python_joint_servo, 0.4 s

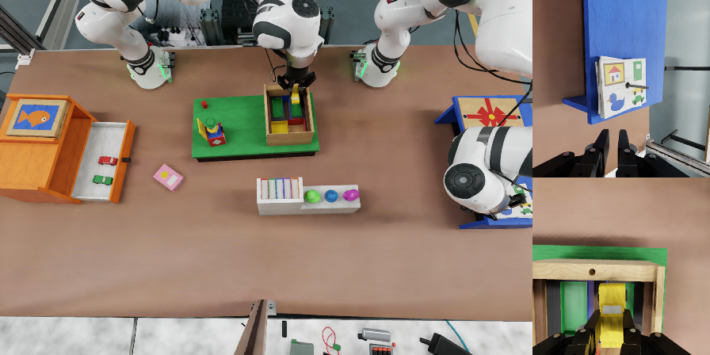R joints 48 30 27 -89 -13 116 -108, 231 125 205, -3 2 -100, -10 99 2, 26. L joints 12 29 -20 -86 58 99 155, 687 681 293, 0 74 -67, -1 67 74, 14. Camera 853 32 1049, -32 -1 -95, 0 100 -1
right.servo_j([0.833, 0.532, 0.471, -1.548, -0.231, 2.030, -1.878])
right.gripper.move(0.026)
left.servo_j([0.215, 0.508, -0.353, -1.497, 1.020, 1.727, 2.702])
left.gripper.move(0.014)

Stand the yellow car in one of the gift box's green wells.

right.servo_j([0.860, 0.586, 0.444, -1.492, -0.277, 2.028, -1.822])
right.gripper.move(0.000)
